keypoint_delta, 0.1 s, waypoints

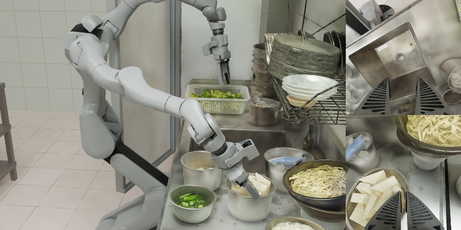R 283 737 1228, 56 81 20, 17 13 -98, 12. L 265 559 2018, 15 96 -22, 53 10 84, 69. Camera 851, 0 34 94, 100 0 0

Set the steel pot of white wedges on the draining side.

R499498498501499504502500495 L500501499503500505499499497
